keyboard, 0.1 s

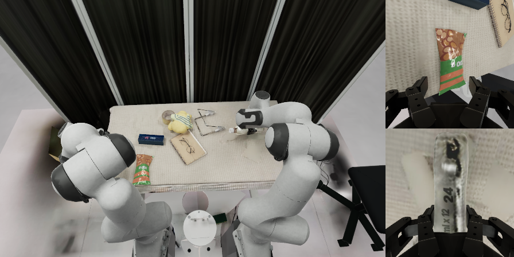R 341 1098 737, 0 100 5, 25 5 -97, 43. L -391 1047 513, 53 85 -2, 85 -53 -2, 64. Camera 1185, 0 83 56, 100 0 0

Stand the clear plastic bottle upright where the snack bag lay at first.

R> d9 r12 s8 k1 e1 j6 x39
